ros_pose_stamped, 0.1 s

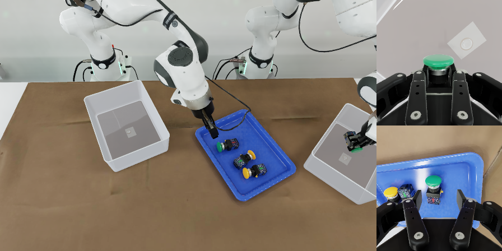R 531 92 112, 7 33 -94, -95 -26 -16, 59. L 566 659 26, -3 3 -100, 7 -100 -3, 31. Camera 1035 -26 874, -57 3 -82, 3 100 2
right_pose: {position: {x: 0.5313, y: 0.0921, z: 0.1120}, orientation: {x: -0.790, y: 0.589, z: 0.071, w: 0.154}}
right_gripper: {position: 0.0588}
left_pose: {position: {x: 0.5662, y: 0.6595, z: 0.0262}, orientation: {x: -0.999, y: -0.033, z: 0.016, w: 0.014}}
left_gripper: {position: 0.0305}

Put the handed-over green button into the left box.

right_pose: {position: {x: 0.5380, y: 0.0934, z: 0.1142}, orientation: {x: -0.795, y: 0.585, z: 0.059, w: 0.146}}
right_gripper: {position: 0.0589}
left_pose: {position: {x: 0.5679, y: 0.6547, z: 0.0213}, orientation: {x: -0.999, y: -0.037, z: 0.003, w: 0.002}}
left_gripper: {position: 0.0579}
